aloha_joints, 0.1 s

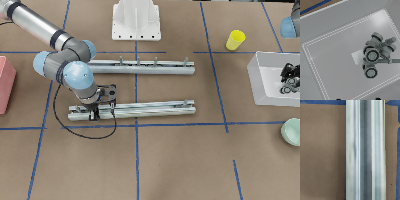R joints 40 -51 78 -79 116 -31, 538 -175 24, 0 0 -100, 100 3 0, 54. L joints -67 -93 -102 -88 -128 184, 474 644 142, -11 13 -99, 49 87 6, 56. Camera 853 -6 814, -42 7 -91, 5 100 5
[-1.161, -1.615, -1.774, -1.543, -2.232, 3.203, 0.64, 0.692, -0.882, 1.357, -1.373, 2.025, -0.536, 0.62]

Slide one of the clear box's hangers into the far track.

[-1.188, -1.580, -1.663, -1.659, -2.248, 3.247, 0.63, 0.692, -0.882, 1.357, -1.373, 2.025, -0.536, 0.16]
